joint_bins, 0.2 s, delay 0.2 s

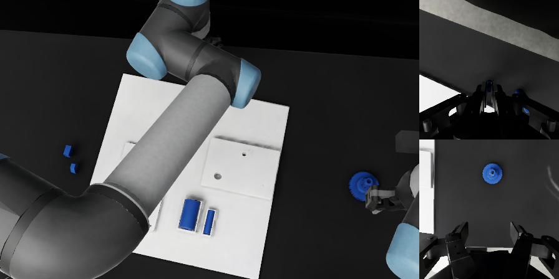R joints -209 -95 114 -109 -90 -29, 440 -340 225, 0 0 -100, 0 -100 0, 60. L joints -205 -39 62 -114 -90 -45, 775 32 46, 1 -1 -100, 34 -94 1, 7. Camera 248 -43 1069, 32 2 -95, 8 -100 0

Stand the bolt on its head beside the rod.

128 128 128 128 128 128 180 125 125 139 113 136 126 0
